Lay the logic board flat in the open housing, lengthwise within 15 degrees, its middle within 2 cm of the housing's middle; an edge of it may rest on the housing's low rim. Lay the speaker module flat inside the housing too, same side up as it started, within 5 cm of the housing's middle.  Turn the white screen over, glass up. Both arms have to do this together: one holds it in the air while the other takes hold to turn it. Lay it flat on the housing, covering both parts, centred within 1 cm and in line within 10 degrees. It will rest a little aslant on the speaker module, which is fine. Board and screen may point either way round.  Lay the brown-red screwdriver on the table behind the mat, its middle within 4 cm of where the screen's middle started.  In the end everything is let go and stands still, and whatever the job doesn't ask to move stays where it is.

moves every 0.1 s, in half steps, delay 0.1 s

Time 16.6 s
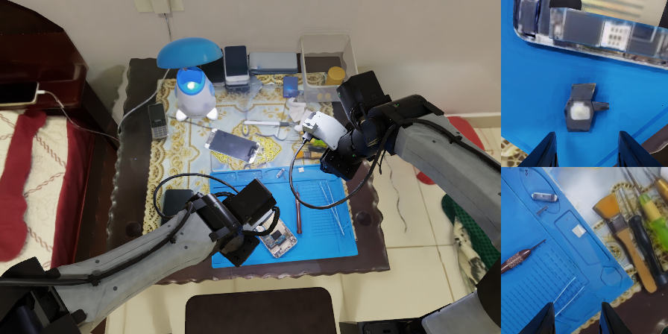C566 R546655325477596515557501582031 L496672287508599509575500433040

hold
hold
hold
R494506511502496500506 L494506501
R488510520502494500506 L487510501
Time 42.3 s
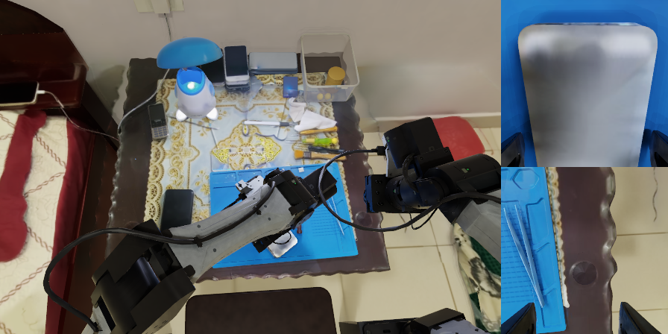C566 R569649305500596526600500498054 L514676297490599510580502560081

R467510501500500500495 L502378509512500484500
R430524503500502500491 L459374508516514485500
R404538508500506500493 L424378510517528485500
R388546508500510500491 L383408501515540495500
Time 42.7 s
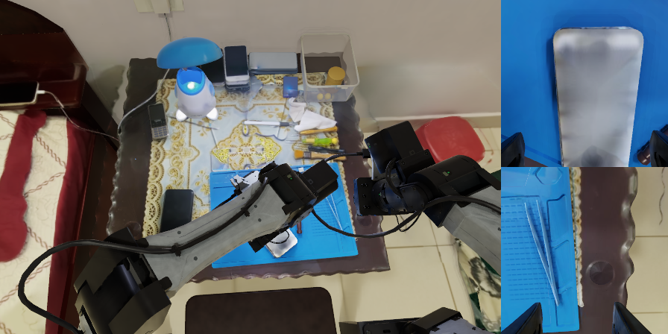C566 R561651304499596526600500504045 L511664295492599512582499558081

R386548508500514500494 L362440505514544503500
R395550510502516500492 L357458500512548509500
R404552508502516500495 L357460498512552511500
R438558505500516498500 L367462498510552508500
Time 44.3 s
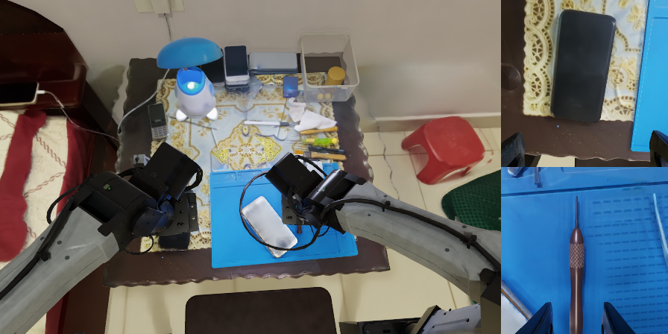C566 R533670304500596526600500499033 L463648294495597524599502512081

L501498496
hold
hold
hold
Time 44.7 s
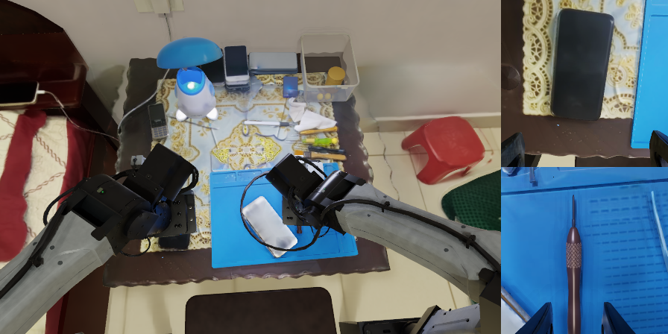C566 R533670304501596526600500499033 L463648294497597524599501511081

hold
hold
R497510495
R496522491
R496532489
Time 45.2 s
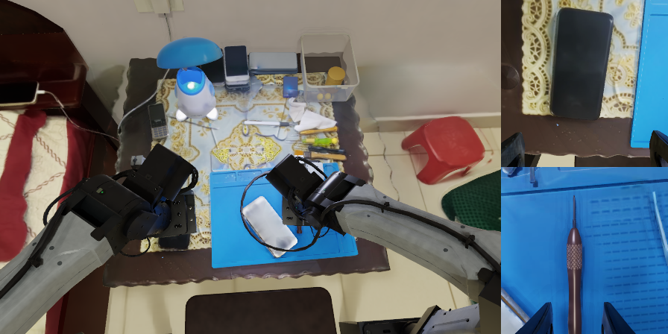C566 R533671304500596527600500499033 L463648294497597524599500511081

R498536491
R501534494
R501532496
R501520496
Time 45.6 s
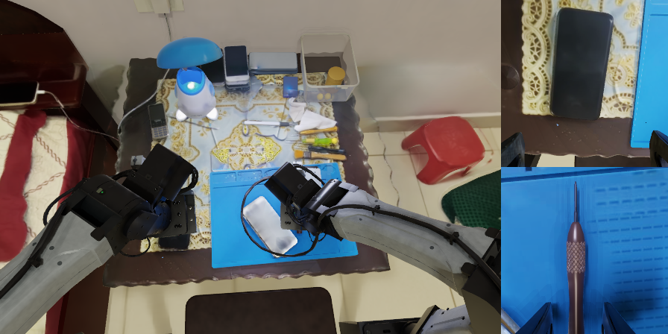C566 R532676304500596527600501498033 L463648294497597524599500511081

R501512496
R500504498
R501506496
R501504496498500498495
R501506496498500498495
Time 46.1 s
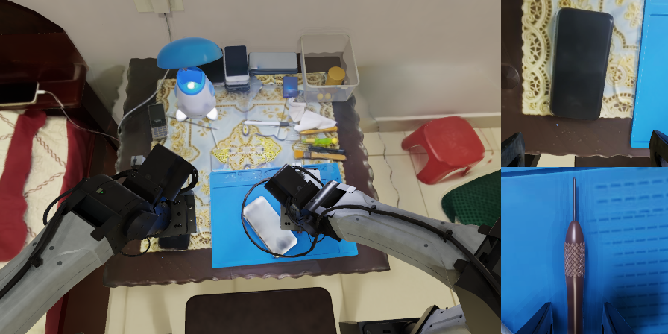C566 R532677304500596527600500498032 L463648294497597524599500511081

R501504496498500498490
R501504496498500498490
R502504498497500497490
R502504498497500497490
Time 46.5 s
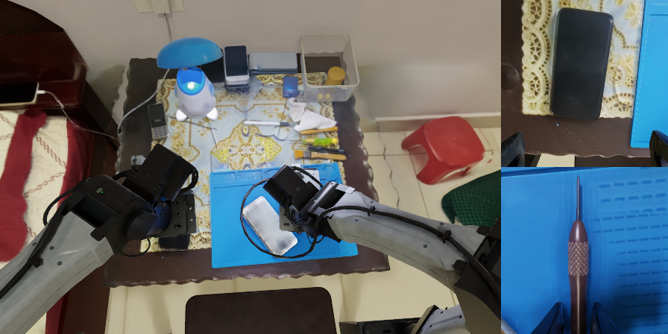C566 R532677303500596527600501498017 L463648294497597524599500511081

R504504499497500497492
R502504498498502498494
R502504498498502500495
R502504498498500500495
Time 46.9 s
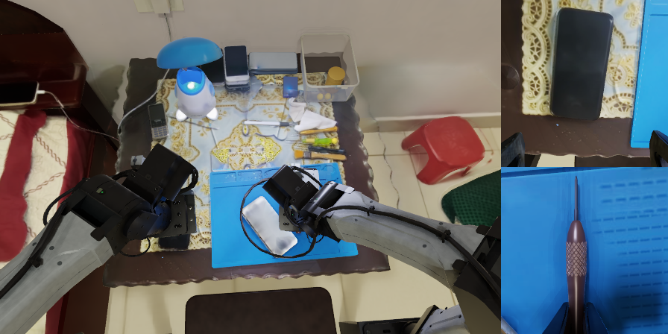C566 R532677304500596527600500498011 L463648294497597524599500511081

R502504498498500500495
R502492500498500500505
R502480500
R491456512500496500500
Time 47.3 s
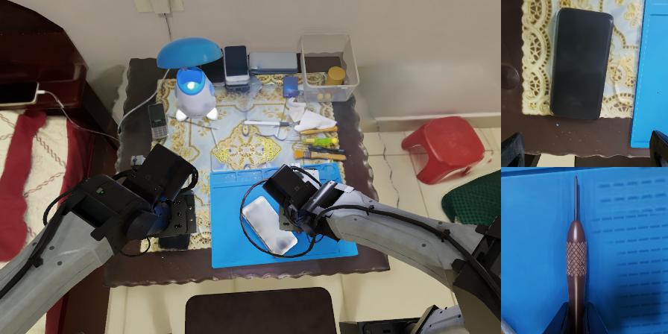C566 R533677303502597526600498498011 L463648294497597524599500511081

R473430531503490505500
R435434574510474512500
R410448603511460515500
R406470611508450510500
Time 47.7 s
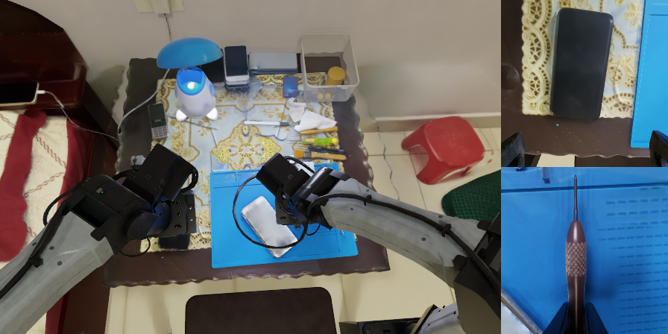C566 R527671309502597525600497506011 L463648294497597524599500511081

R408476611506444510500
R406472611506442510500
R404468612508440512500
R404468612508438512500
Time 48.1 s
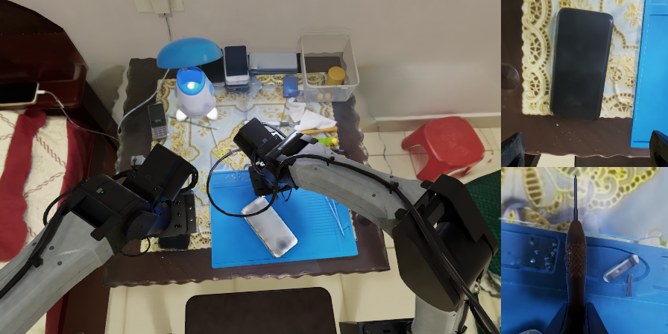C566 R515673325496597524596497527011 L463648294497597524599500511081

R404466610508438512500
R415478598508444512500
R425488584506450511500
R452500553504464509500
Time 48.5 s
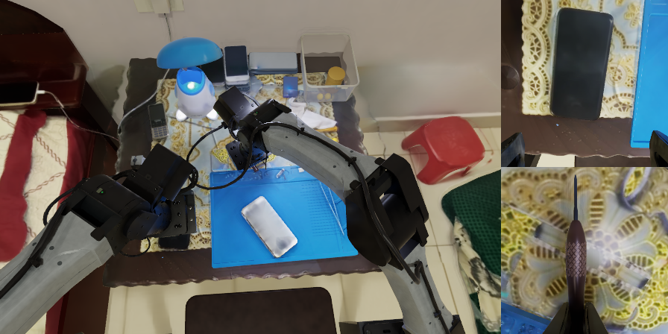C566 R502674340490597522586498552011 L463648294497597524599500511081

R471508531504478509500
R484498517504488509500
R486496515502492509500
R489496514502494509500
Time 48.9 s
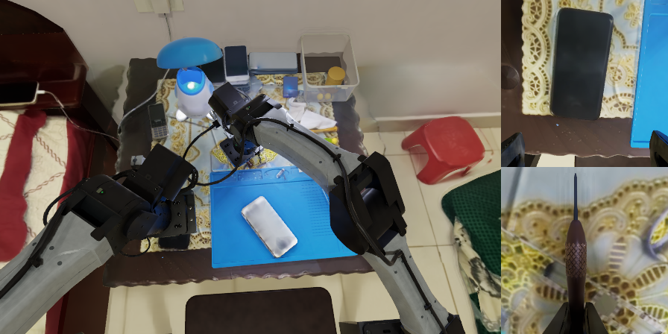C566 R498678344488597520580498560011 L463648294497597524599500511081

R489496514502494509500
R491496512500496508500
R491496512500496508500
R491496512500496508500
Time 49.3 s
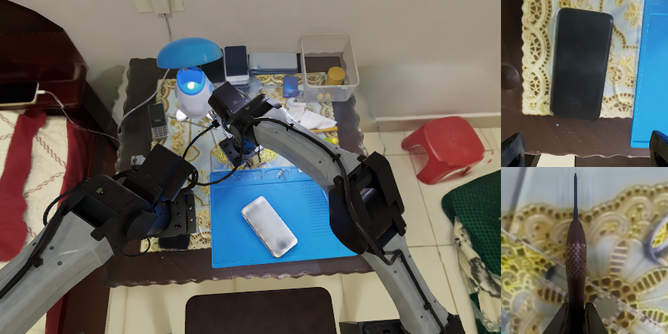C566 R498678344487597520580498561011 L463648294497597524599500511081

R492496510501496506500
R494496509503498507500
R494496507
hold
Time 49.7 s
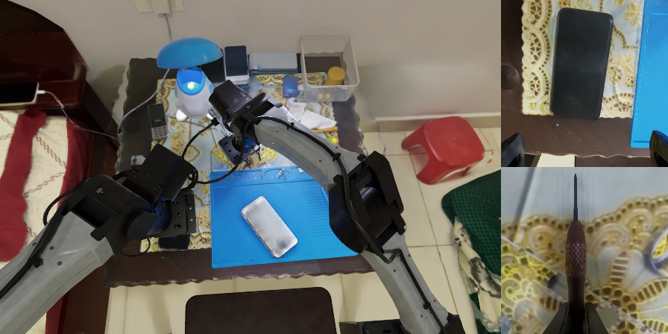C566 R497678346484597521579500562011 L463648294497597524599500511081

R503498497
R503498497
R505498497
R503498497
R505498497
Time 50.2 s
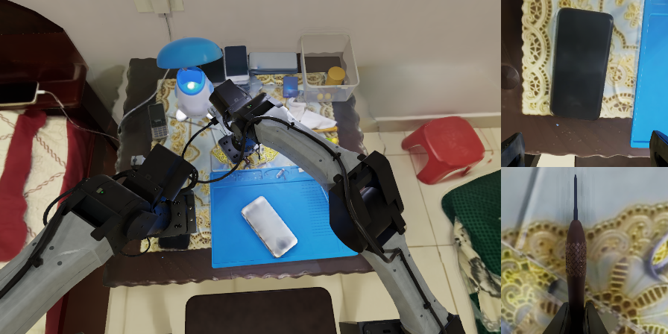C566 R497678346483596521579500562011 L463648294497597524599500511081

R505498497
R505498497
R503498497
hold
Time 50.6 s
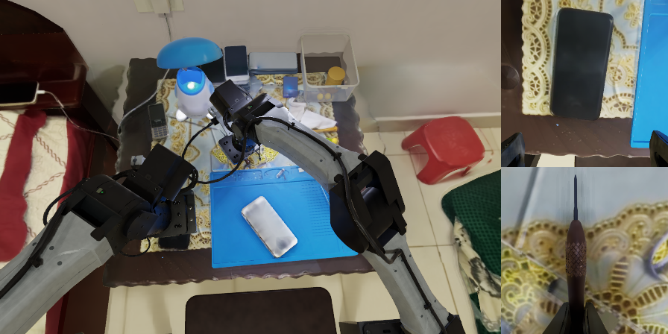C566 R497678346483596521579500562011 L463648294497597524599500511081

R502498498498500498520
R502498498498500498520
R498496502500500500512
R492496500
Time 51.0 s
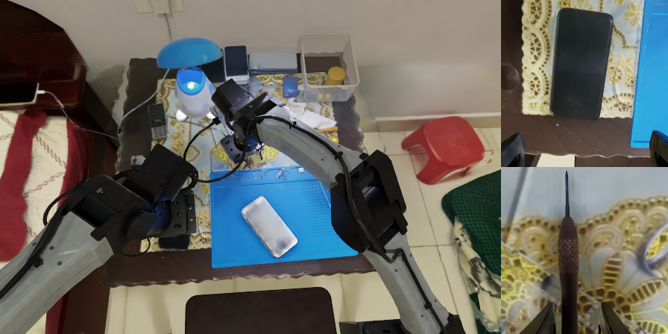C566 R498678346484596521579500561030 L463648294497597524599500511081

R492496500
R494496501
R495496503
R495498505
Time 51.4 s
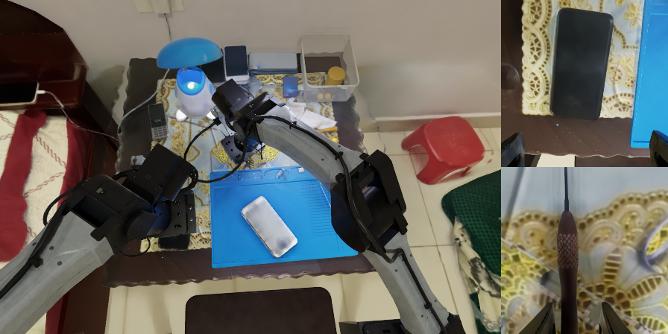C566 R498678345485597520579500561030 L463648294497597524599500511081

R498476502503500503500
R498454500505500505500
R509422488507500506500
R517392479509500506500
R540376468512500509500
R558374461514500511500
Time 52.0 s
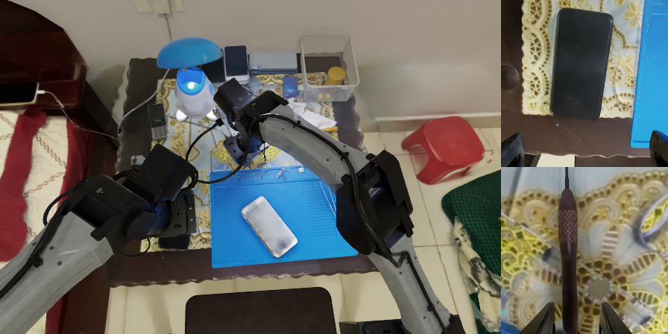C566 R502671341486597519579500561030 L463648294497597524599501511081

R580400454510498508500
R594428453507498506500
R597452458503500503500
R591460458
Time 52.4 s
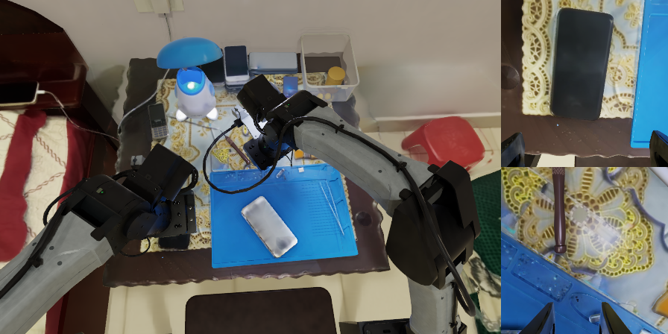C566 R514661333484597520579500561030 L463648294497597524599501511081

R571462466503498503500
R557464471503498503500
R539468480505498503500
R530476482
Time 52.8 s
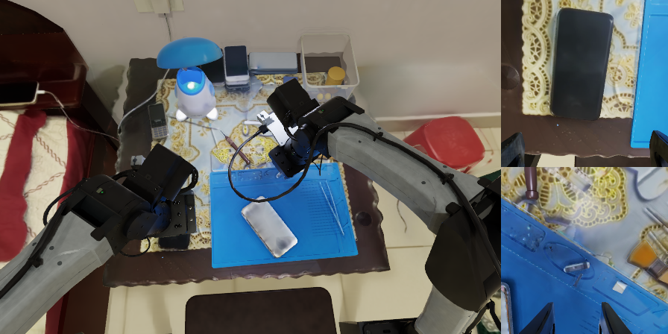C566 R526659328486597519579500561030 L463648294497597524599501511081

R519478488505498505500
R511478494505498505500
R506476499505500505500
R506476499507500506500
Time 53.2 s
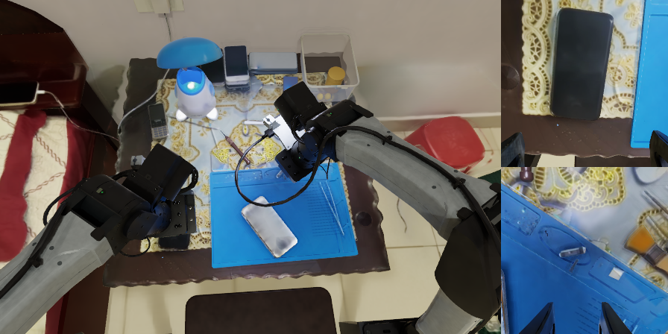C566 R527659326486597518579500562030 L463648294497597524599501511081

R506474501507500506500
R506476499507500506500
R504478501505500505500
R502488500
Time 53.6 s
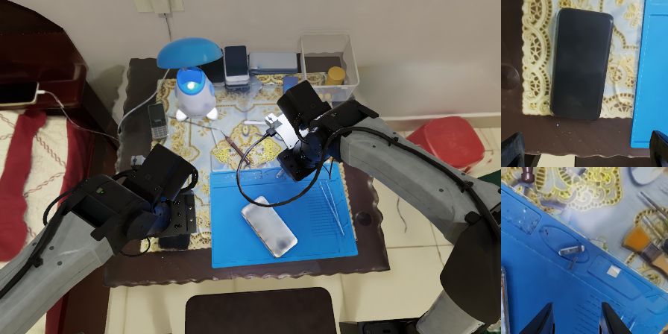C566 R528656326484597520579500562030 L463648294497597524599501511081

hold
hold
hold
hold
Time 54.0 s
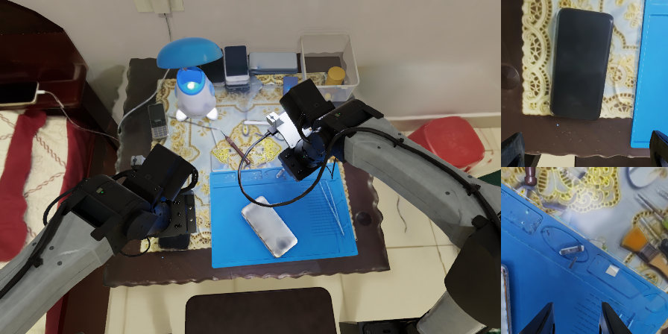C566 R528656326484597520579500562030 L463648294497597524599501511081

hold
hold
hold
hold
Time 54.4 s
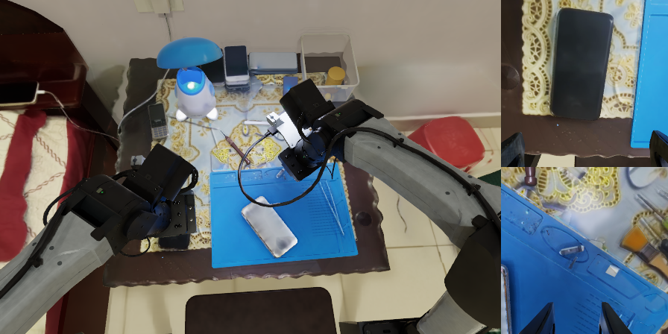C566 R528656326484597520579500562030 L463648294497597524599501511081

hold
hold
hold
hold
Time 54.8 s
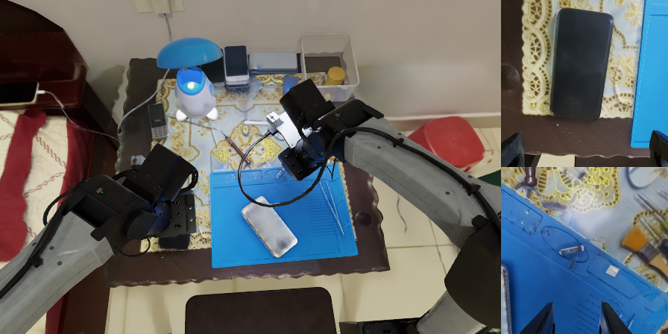C566 R528656326484597520579500562030 L463648294497597524599501511081

hold
hold
hold
hold
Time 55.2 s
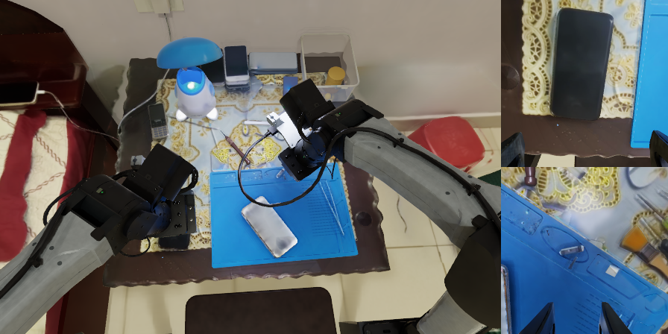C566 R528656326484597520579500562030 L463648294497597524599501511081

done
